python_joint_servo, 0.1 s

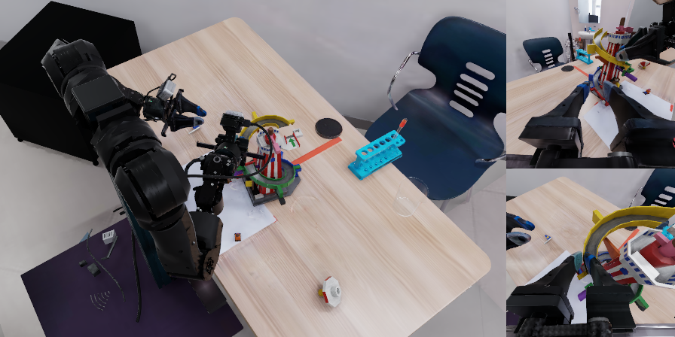R joints 5 17 -43 102 13 -2 -35, 291 47 174, 63 57 -53, 67 -74 0, 3. L joints -3 -59 59 73 -38 -14 -55, 257 165 166, 71 -70 -6, -70 -71 2, 20. Camera -98 -572 1094, 33 47 -82, 83 -56 1
right.servo_j([0.084, 0.289, -0.756, 1.776, 0.226, -0.030, -0.613])
right.gripper.move(0.003)
left.servo_j([-0.050, -1.035, 1.034, 1.282, -0.663, -0.248, -0.965])
left.gripper.move(0.020)

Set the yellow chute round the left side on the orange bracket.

right.servo_j([0.062, 0.335, -0.732, 1.801, 0.246, -0.013, -0.579])
right.gripper.move(0.000)
left.gripper.move(0.022)
